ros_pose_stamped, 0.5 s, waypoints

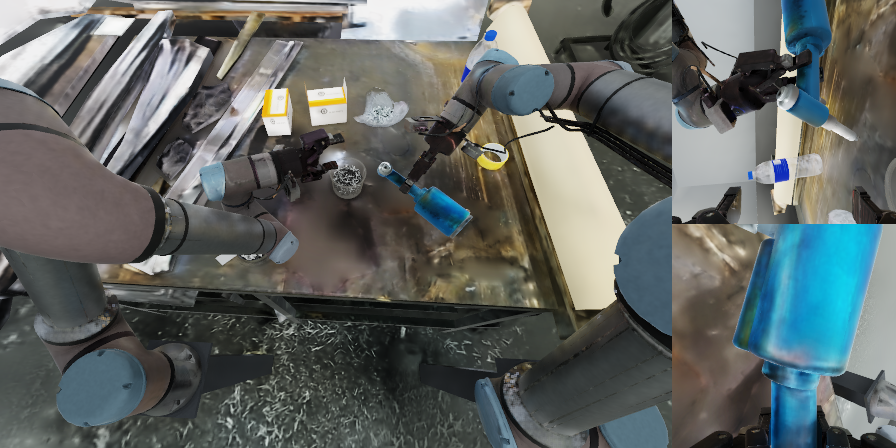R 461 -126 187, -49 49 -73, -67 33 67, 36. L 524 45 240, 47 -87 -17, -5 17 -98, 88. Camera 71 23 760, 44 4 -90, 5 -100 -2
right_pose: {position: {x: 0.4607, y: -0.1257, z: 0.1866}, orientation: {x: 0.458, y: -0.808, z: -0.357, w: 0.098}}
right_gripper: {position: 0.0357}
left_pose: {position: {x: 0.5237, y: 0.0446, z: 0.2401}, orientation: {x: -0.173, y: 0.746, z: -0.621, w: 0.168}}
left_gripper: {position: 0.0876}

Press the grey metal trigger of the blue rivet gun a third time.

right_pose: {position: {x: 0.4234, y: -0.1931, z: 0.1398}, orientation: {x: 0.667, y: -0.735, z: -0.120, w: 0.028}}
right_gripper: {position: 0.0000}
left_pose: {position: {x: 0.5237, y: 0.0446, z: 0.2401}, orientation: {x: -0.172, y: 0.745, z: -0.622, w: 0.168}}
